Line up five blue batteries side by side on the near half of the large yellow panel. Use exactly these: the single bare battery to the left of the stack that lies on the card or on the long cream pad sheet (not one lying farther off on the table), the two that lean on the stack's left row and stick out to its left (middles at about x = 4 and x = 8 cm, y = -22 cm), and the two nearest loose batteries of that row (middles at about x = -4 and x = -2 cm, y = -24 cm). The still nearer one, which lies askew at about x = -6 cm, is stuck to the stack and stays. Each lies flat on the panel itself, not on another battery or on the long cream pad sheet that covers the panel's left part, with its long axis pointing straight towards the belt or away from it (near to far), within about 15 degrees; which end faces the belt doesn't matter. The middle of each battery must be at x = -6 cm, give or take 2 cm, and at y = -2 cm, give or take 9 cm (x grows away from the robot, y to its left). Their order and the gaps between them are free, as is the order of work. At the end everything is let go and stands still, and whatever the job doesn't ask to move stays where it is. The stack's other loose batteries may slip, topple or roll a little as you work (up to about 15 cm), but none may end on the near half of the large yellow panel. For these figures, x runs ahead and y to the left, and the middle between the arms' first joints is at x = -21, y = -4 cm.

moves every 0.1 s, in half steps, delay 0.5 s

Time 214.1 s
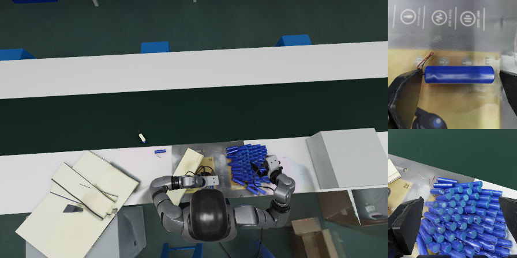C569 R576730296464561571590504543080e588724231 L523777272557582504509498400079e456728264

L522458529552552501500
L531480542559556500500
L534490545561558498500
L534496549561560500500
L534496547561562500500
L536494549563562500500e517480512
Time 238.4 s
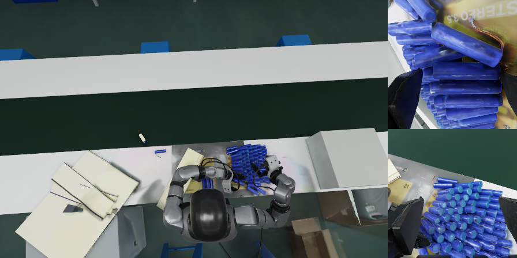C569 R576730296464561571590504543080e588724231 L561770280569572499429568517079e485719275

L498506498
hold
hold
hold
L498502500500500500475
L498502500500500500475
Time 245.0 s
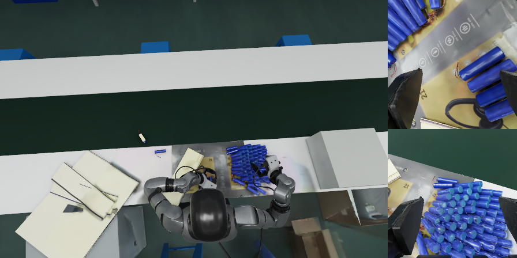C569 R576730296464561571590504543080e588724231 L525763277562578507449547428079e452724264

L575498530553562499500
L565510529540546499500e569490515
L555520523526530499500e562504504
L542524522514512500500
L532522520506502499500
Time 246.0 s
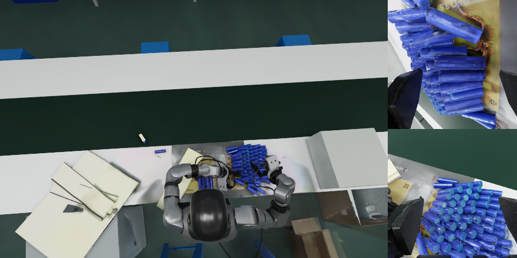C569 R576730296464561571590504543080e588724231 L554766283567574502427566517079e477718276

L505492507
L505492505
L505492505
L503494504
L502496502
hold
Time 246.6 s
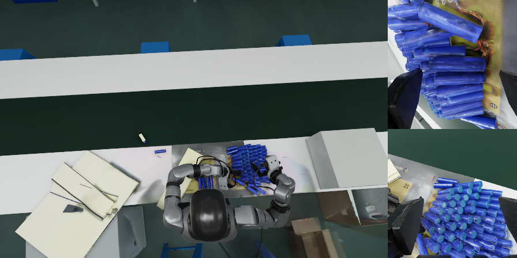C569 R576730296464561571590504543080e588724231 L555768284567574503427566517079e479719276

hold
hold
hold
L506508499
L510514499
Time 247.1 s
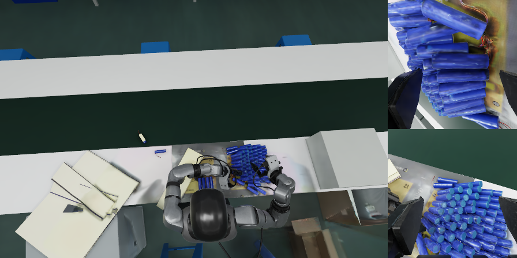C569 R576730296464561571590504543080e588724231 L556767285568573504427566517079e480719276

L510518501498498502500
L504520499
L504518499
L506518497
L508518499
L506516499
L502512498
L498510498
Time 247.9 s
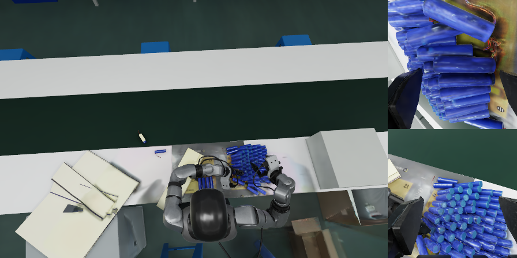C569 R576730296464561571590504543080e588724231 L558768285568573504427567516079e482720275

L497508496
L497508496
L497506496
L497506496
L499504496
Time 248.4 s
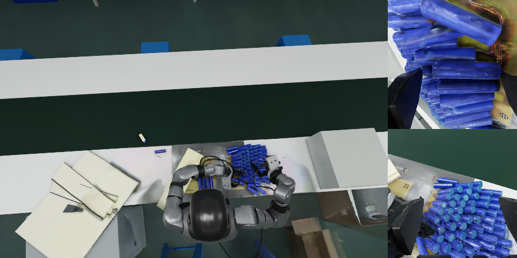C569 R576730296464561571590504543080e588724231 L560770285568573504427567515079e485721274

L498504498
hold
hold
hold
hold
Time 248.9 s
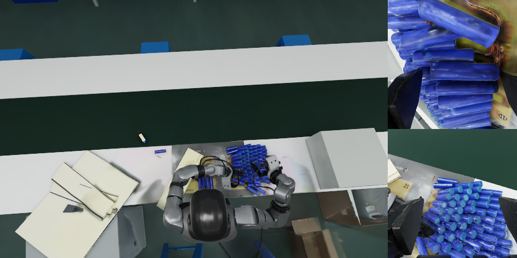C569 R576730296464561571590504543080e588724231 L560771285568573504427567515079e485721274

L500500500500500500475
L500500500500500500475
L500500500500500500486
L500500502500500500489
L500500502500500500488
L502498502500500500488
L486476500498498500490
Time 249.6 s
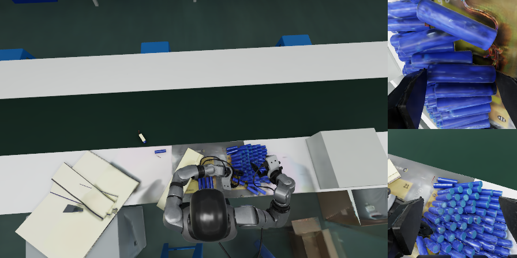C569 R576730296464561571590504543080e588724231 L560771285568574503427566515068e485721274

L470452498496494499490
L447446485480476497490
L435454475466460498490
L428472466454448496490
L426482468452444496490
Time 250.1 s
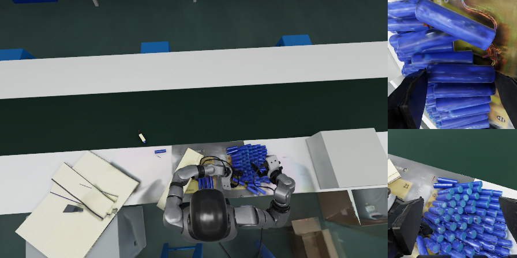C569 R576730296464561571590504543080e588724231 L559771285567574503426566515067e481721274

L423488470452442498490
L421488474452440498490
L421488474452440498490
L419490473452440498490
L419492473452442498490e442518436
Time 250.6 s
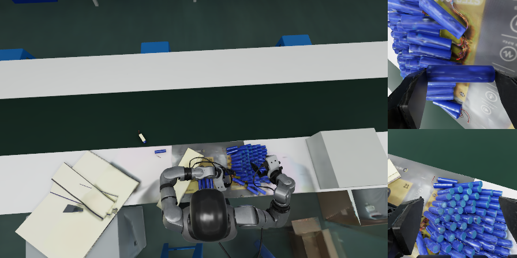C569 R576730296464561571590504543080e588724231 L544765283565576506426565482067e467722273

L419492471452442498490e448514433
L419492475454442498490
L416492477454442500490
L424504476454442500490
L428514477454442500490
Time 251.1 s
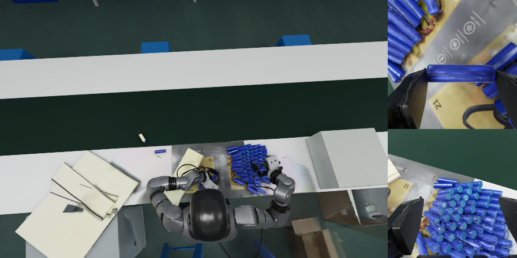C569 R576730296464561571590504543080e588724231 L522766277561579507452543424067e450727260

L453534486464454499490
L474550495474468499490
L494538499486484500490
L499518496494494499490
L501504492
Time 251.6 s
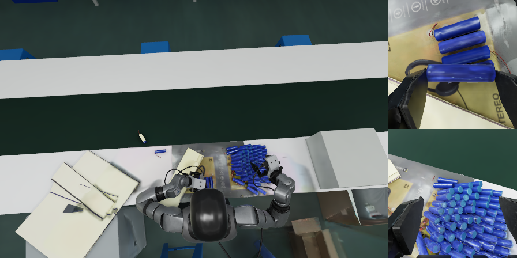C569 R576730296464561571590504543080e588724231 L503768272558582505494510401067e441728246

L501504490
L501502492
L499502492
L501502490
L501500492
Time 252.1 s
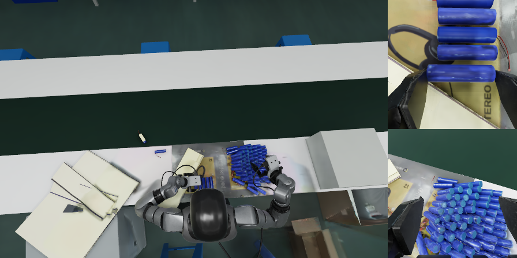C569 R576730296464561571590504543080e588724231 L500774272557582505510499400067e440730241

L503500496
hold
hold
hold
hold
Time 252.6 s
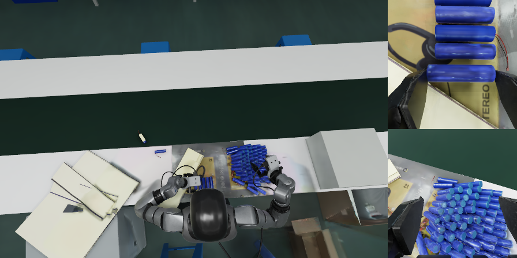C569 R576730296464561571590504543080e588724231 L500774271557582504509499400067e440730241

L502504500
L502508500
L502512500
L504514501
L502510500
L500506502
L500502500500500500514
L500502502500500502514
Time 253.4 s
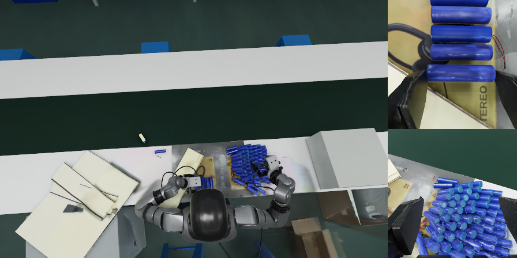C569 R576730296464561571590504543080e588724231 L500775270558582503509498400067e440731241

L500500500500500500510
hold
hold
L497500504
L496468503
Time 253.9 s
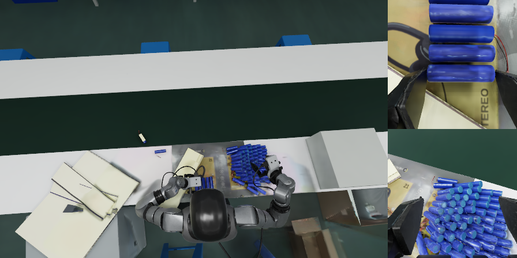C569 R576730296464561571590504543080e588724231 L501776270558582503509497400079e441731240

L496434503
L483416506
L471418508
L456424516
L453426522
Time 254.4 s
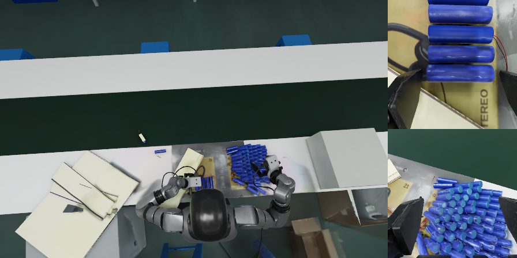C569 R576730296464561571590504543080e588724231 L501776271558582503509498400079e440731241

L470452516
L489474511
L499492504
L500496502
L498498502
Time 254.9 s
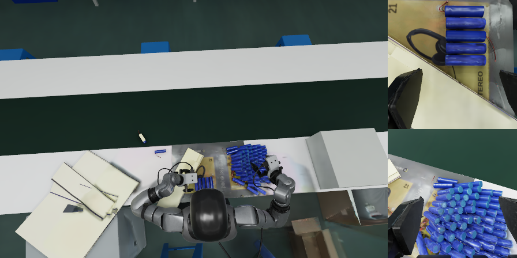C569 R576730296464561571590504543080e588724231 L494759274557582504509498400079e437724243

hold
hold
hold
hold
hold
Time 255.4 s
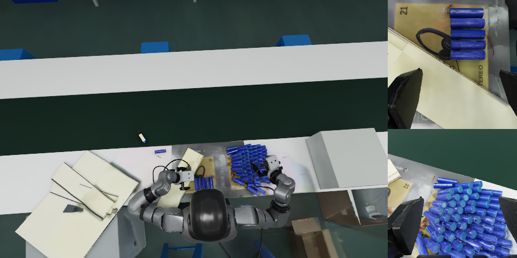C569 R576730296464561571590504543080e588724231 L492755275558581504509498400079e435721242

hold
hold
hold
hold
hold
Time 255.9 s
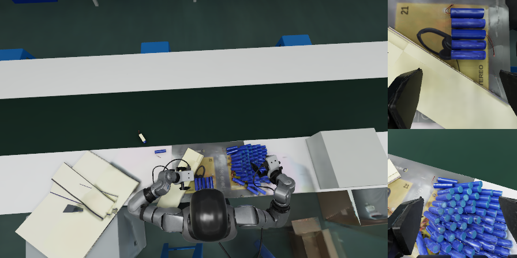C569 R576730296464561571590504543080e588724231 L491755275558581504509498400079e435721242

hold
hold
hold
hold
hold
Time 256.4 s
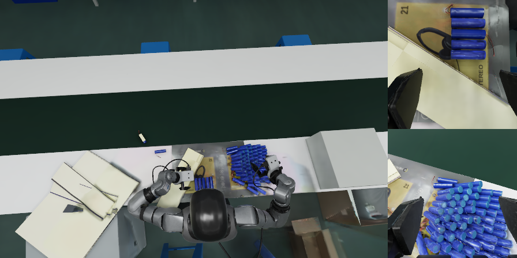C569 R576730296464561571590504543080e588724231 L491755275558581504509498400079e435721242

done
